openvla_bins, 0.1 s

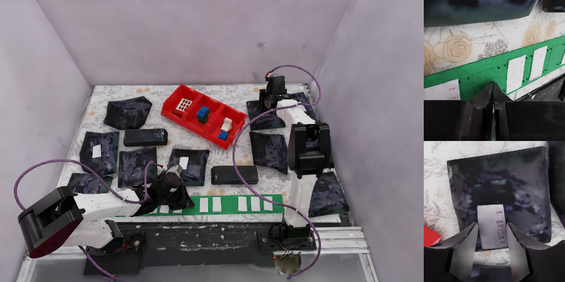R 243 -145 1059, 0 -20 98, 100 1 0, 36. L -78 239 902, 54 12 83, 82 -31 -48, 0. Camera 912, 0 -52 -85

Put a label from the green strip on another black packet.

128 132 135 127 128 128 72 128 128 128 128 128 128 0
